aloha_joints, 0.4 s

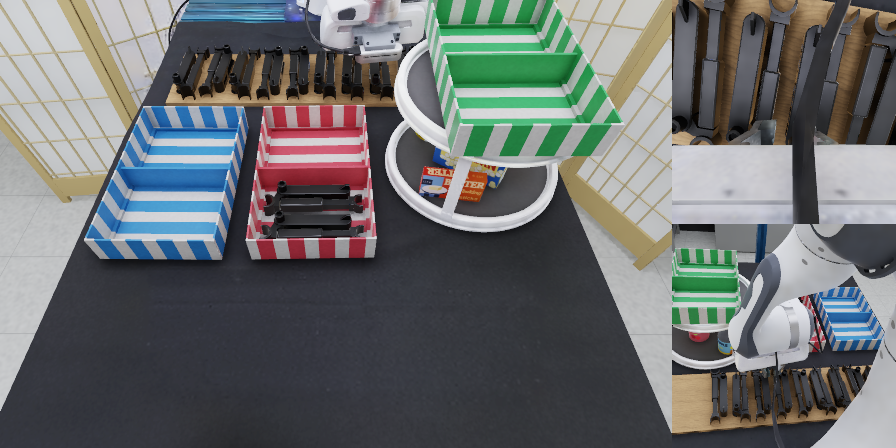R joints 18 8 -3 -155 3 153 46, 350 98 84, -17 -4 -98, -20 98 -1, 18. Camera 1133 71 566, -59 -3 -81, -5 100 0
[0.323, 0.144, -0.045, -2.708, 0.044, 2.667, 0.805, 0.23]

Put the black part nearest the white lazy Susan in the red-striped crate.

[0.484, 0.099, 0.111, -2.773, 0.206, 2.707, 1.129, 0.22]
